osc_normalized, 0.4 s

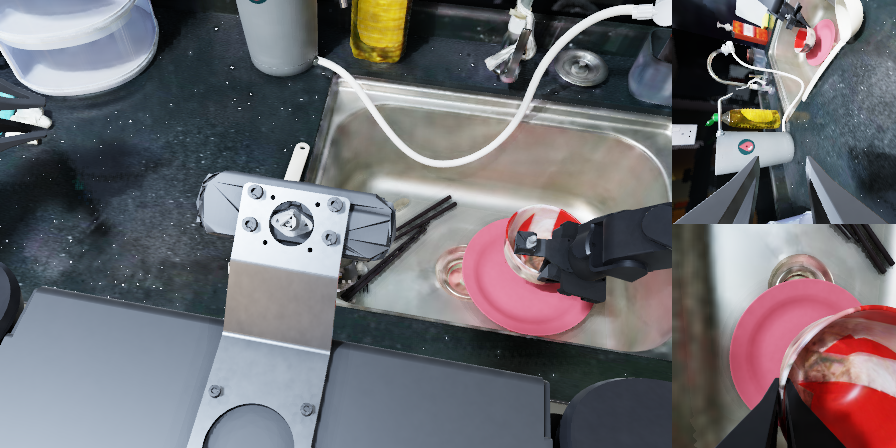R 400 -274 -104, 17 30 -94, 98 1 18, 5. L 310 356 196, 40 -85 -35, -35 21 -91, 35. Camera -49 -48 660, 53 11 -84, 20 -98 0

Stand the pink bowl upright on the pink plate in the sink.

[-0.001, -0.014, -0.132, 0.000, 0.000, 0.000, 1.00, 0.000, 0.000, 0.000, 0.000, 0.000, 0.000, 0.29]
